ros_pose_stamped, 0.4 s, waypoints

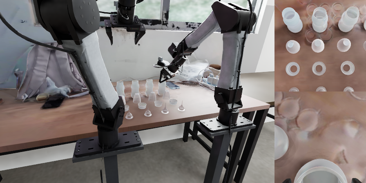R 398 -131 98, 48 34 -81, 59 -81 0, 48. L 218 138 327, 59 1 -81, 4 -100 1, 97. Camera -369 230 324, 91 -23 -34, -24 -97 0
right_pose: {position: {x: 0.3977, y: -0.1308, z: 0.0981}, orientation: {x: -0.905, y: -0.294, z: -0.294, w: 0.095}}
right_gripper: {position: 0.0480}
left_pose: {position: {x: 0.2182, y: 0.1383, z: 0.3272}, orientation: {x: -0.950, y: -0.018, z: -0.311, w: 0.001}}
left_gripper: {position: 0.0975}

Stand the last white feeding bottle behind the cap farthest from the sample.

right_pose: {position: {x: 0.3975, y: -0.1307, z: 0.1045}, orientation: {x: -0.903, y: -0.299, z: -0.295, w: 0.094}}
right_gripper: {position: 0.0626}
left_pose: {position: {x: 0.2182, y: 0.1383, z: 0.3272}, orientation: {x: -0.950, y: -0.020, z: -0.311, w: 0.002}}
left_gripper: {position: 0.0980}
